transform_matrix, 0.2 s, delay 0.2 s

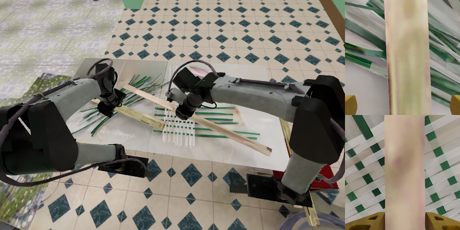R 254 79 77, 13 35 -93, 92 -38 -1, 29. L 249 410 75, 21 32 -93, 94 -32 10, 73. Camera -55 36 619, 46 14 -88, 16 -98 -7
right matrix: 0.360 0.923 0.134 0.254 0.856 -0.384 0.348 0.079 0.372 -0.011 -0.928 0.077; gripper: 0.029
left matrix: 0.264 0.942 0.207 0.249 0.893 -0.320 0.316 0.410 0.364 0.102 -0.926 0.075; gripper: 0.073

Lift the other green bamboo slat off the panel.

right matrix: 0.327 0.930 0.166 0.266 0.836 -0.366 0.408 0.074 0.441 0.005 -0.898 0.143; gripper: 0.000
left matrix: 0.313 0.940 0.138 0.250 0.898 -0.340 0.279 0.410 0.309 0.037 -0.950 0.050; gripper: 0.072
